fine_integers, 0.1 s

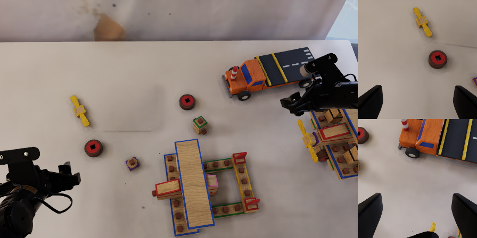R 427 -257 194, 49 33 -81, 47 -88 -8, 76. L 241 339 189, 67 9 -74, 13 -99 -1, 77. Camera 10 47 845, 48 0 -88, -1 -100 0
42725,-25663,19415,-27196,-6441,-8534,7634,24057,33904,18887,-28713,-1769,-11210,7665

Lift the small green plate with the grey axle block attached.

43245,-17571,18346,-27552,-7255,-6978,7794,24063,33917,18899,-28719,-1783,-11216,7762
